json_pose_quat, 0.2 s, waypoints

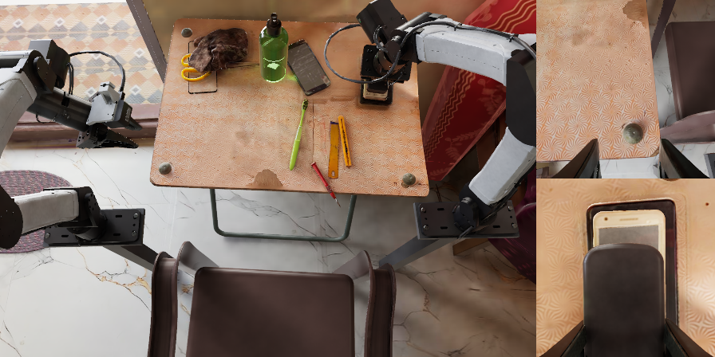R 339 -237 65, 39 -6 -92, -16 -99 0, 45. L 148 285 152, -7 -70 -71, -100 9 0, 37. Camera -219 15 886, 34 1 -94, -2 -100 -2
{"right": {"position": [0.339, -0.237, 0.065], "rotation": [0.016, 0.977, -0.078, 0.199], "gripper": 0.045}, "left": {"position": [0.148, 0.285, 0.152], "rotation": [0.283, 0.623, -0.683, 0.255], "gripper": 0.037}}

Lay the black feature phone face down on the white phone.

{"right": {"position": [0.338, -0.241, 0.069], "rotation": [0.024, 0.974, -0.086, 0.206], "gripper": 0.039}, "left": {"gripper": 0.036}}
